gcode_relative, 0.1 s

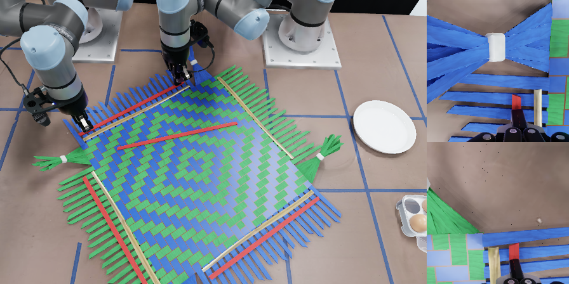R 385 -283 21, 0 0 -100, -82 -57 0, 0. L 211 -39 21, 0 0 -100, 82 57 0, 1. Camera 870 14 802, -50 6 -87, 1 100 6

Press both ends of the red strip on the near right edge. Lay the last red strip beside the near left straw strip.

T1 G91 G1 X-0.3 Y0.1 Z-0.8 A0.0 B0.0 C0.0 S0.4
T2 G91 G1 X0.1 Y0.0 Z-1.0 A0.0 B0.0 C0.0 S0.0
